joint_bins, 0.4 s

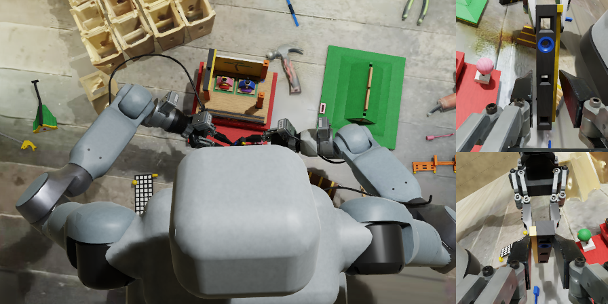R joints -67 49 -6 82 36 7 -59, 263 -34 211, 7 97 -24, 90 -16 -40, 21. L joints 46 -55 17 -74 -18 5 74, 259 7 182, -35 -83 -44, -90 17 40, 25. Camera 13 18 1544, 17 -1 -99, -3 -100 0

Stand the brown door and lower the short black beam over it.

128 128 128 128 128 128 128 0 126 139 122 127 120 125 137 163
